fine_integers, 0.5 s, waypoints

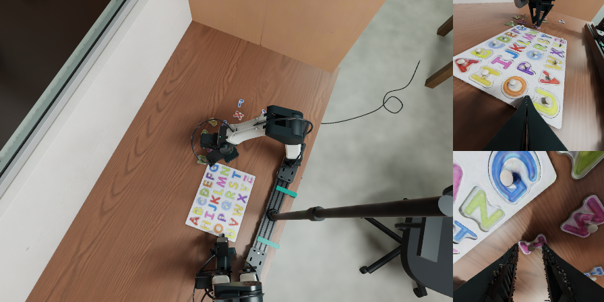R 280 -171 23, 0 -1 -100, 84 -54 0, 36. L 155 165 19, 34 -81 -47, -89 -44 13, 0. Camera 166 119 1115, 11 -27 -96, -92 -39 0
28006,-17114,2349,27526,15052,-76,3637,15470,16498,1892,19670,-11110,10651,0

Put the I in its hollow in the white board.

28082,-17314,2122,27711,14689,71,3692,14831,17340,117,20625,-11634,9486,0
